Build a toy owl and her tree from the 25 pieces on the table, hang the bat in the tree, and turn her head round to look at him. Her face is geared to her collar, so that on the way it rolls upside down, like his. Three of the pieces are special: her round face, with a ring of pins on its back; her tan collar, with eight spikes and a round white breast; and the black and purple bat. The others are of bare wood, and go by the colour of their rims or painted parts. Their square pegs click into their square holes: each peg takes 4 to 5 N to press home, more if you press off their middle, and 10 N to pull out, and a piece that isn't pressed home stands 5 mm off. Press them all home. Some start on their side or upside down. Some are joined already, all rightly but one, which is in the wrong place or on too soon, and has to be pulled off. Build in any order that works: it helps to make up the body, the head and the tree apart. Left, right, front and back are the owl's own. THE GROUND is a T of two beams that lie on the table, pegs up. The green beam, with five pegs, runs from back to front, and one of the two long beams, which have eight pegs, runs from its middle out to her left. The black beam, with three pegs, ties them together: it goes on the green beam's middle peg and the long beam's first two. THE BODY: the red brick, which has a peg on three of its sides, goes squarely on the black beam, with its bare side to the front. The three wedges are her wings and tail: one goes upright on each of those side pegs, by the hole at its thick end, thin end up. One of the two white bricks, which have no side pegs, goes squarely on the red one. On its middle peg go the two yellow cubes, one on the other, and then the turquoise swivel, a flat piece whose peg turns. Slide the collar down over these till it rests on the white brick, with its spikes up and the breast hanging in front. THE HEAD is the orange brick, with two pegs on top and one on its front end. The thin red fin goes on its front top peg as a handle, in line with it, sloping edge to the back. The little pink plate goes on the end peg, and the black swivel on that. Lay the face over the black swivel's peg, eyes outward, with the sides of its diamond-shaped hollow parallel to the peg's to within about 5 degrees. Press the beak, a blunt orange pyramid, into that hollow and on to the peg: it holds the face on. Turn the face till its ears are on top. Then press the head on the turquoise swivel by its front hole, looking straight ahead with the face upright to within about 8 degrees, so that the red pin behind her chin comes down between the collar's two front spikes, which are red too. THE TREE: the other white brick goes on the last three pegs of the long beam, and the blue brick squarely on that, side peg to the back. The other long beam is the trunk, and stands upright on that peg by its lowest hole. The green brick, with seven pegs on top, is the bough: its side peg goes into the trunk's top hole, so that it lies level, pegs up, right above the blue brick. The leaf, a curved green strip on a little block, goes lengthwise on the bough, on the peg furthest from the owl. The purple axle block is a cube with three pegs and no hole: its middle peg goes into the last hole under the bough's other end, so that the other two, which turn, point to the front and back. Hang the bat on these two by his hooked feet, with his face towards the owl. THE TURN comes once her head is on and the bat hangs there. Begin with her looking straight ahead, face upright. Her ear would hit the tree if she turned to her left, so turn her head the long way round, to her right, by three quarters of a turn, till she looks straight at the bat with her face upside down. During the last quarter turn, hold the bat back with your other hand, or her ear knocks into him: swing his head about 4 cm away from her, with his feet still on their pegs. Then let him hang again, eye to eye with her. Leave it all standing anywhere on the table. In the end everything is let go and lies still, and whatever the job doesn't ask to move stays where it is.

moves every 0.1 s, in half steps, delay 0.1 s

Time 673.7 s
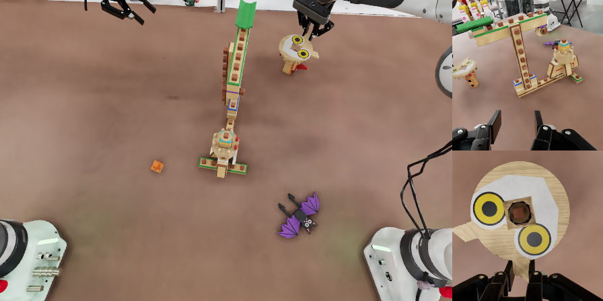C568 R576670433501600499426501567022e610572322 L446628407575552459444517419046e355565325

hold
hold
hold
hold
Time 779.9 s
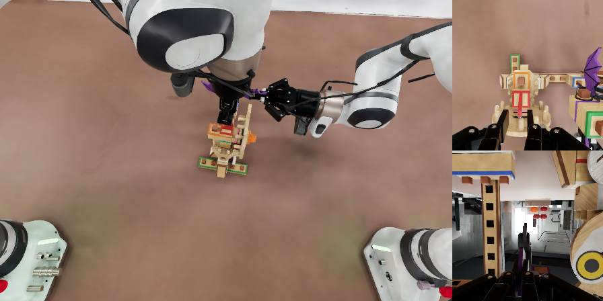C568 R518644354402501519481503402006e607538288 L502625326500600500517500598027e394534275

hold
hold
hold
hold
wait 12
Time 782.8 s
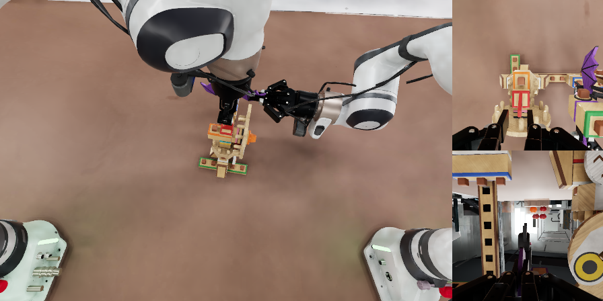C568 R518644354402500519481502402006e607539288 L502625326500600500517500599027e394534275

R500500458
R500504458
R501506461
R501506465
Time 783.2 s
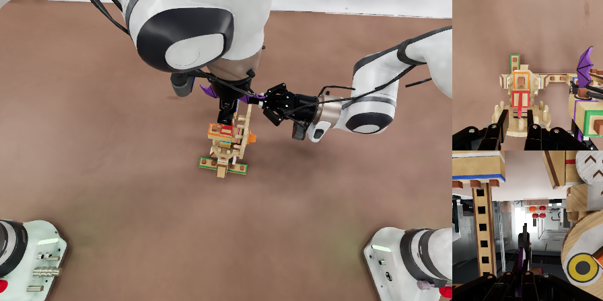C568 R517645351402500519481500402006e607539288 L502625326500600500517500599027e394534275

R502510468506500496494
R501514470506500496494
R502514472504500495494
R503516475504500495494
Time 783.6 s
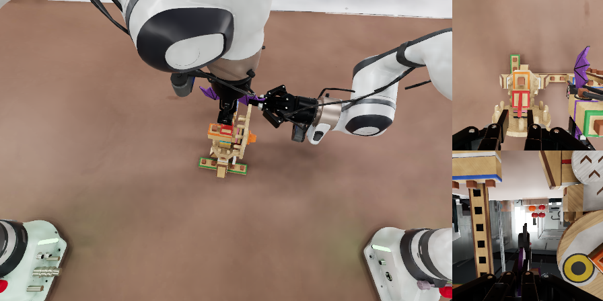C568 R517645350402499519481500402006e606539288 L502625326500600500517500599027e394534275

R504516478504500495494
R504516478504500495494
R505516480506500496494
R505516480507500494494
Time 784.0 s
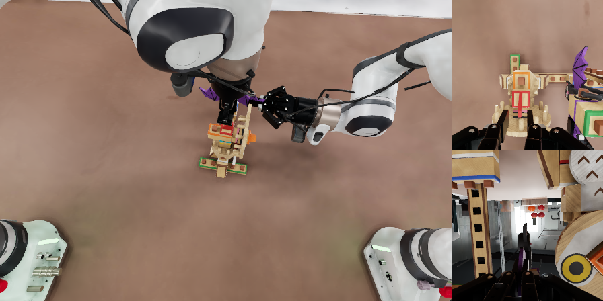C568 R517645350402499519481499402006e606539288 L502625326500600500517500599027e394534275

R504516482507500494494
R503514484
R502508492
hold
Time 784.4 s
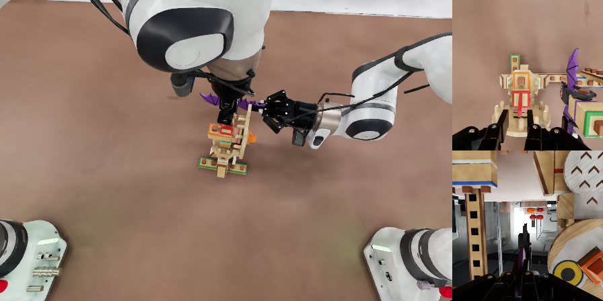C568 R517648347402500518482502402006e606539288 L502625326500600500517500599027e394534275

hold
hold
hold
hold
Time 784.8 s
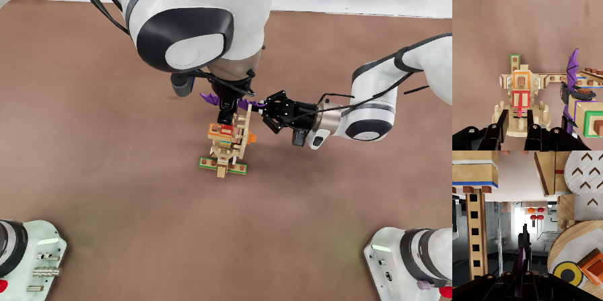C568 R517648347402500519481503402006e606539288 L502625326500600500517500599027e394534275

hold
hold
hold
hold
hold
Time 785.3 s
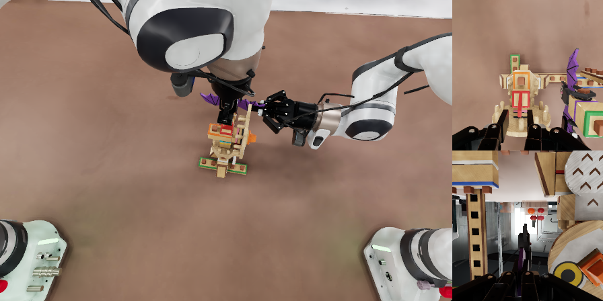C568 R517648347402501519481503402006e606539288 L502625326500600500517500599027e394534275

hold
hold
hold
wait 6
R501496498497500501515 L498514499
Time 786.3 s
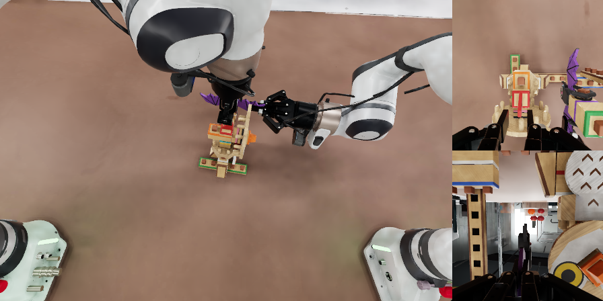C568 R517648347402501519481503402006e606539287 L502625326500600500517500599027e394534275

R501496498497500501515 L498528499
R501496498497500501515 L498544499
R503498499 L502554501
L505558503
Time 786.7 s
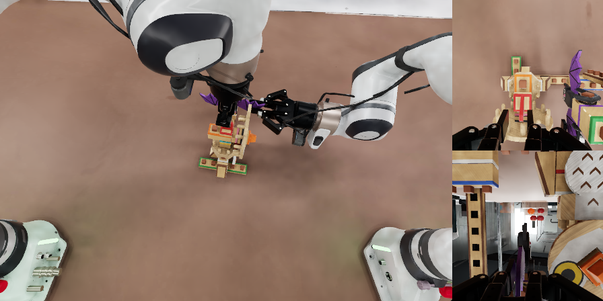C568 R517647347402501519481503402020e606539287 L501628325499600500517501598027e394534275

L508558506
L512552508
L513546510
L513536510
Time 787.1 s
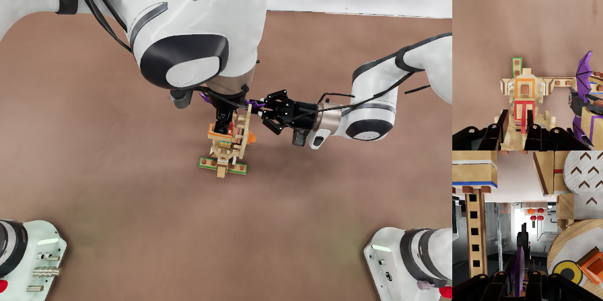C568 R517648347402501519481502402021e606538287 L500634324499600499518501598027e394534276

L513528510
L513520510
L513516510
L513516510
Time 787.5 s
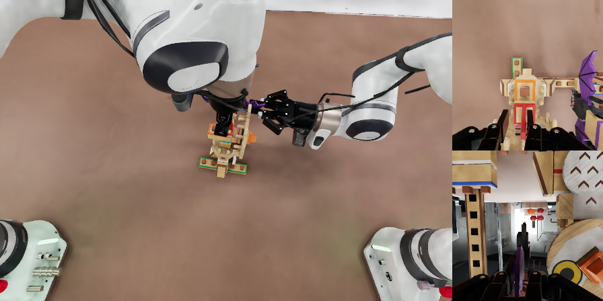C568 R517647347402501519481502402021e606538287 L500636324499600499518501598027e395535276

L513516510
L511514510
L508512506
L505506504
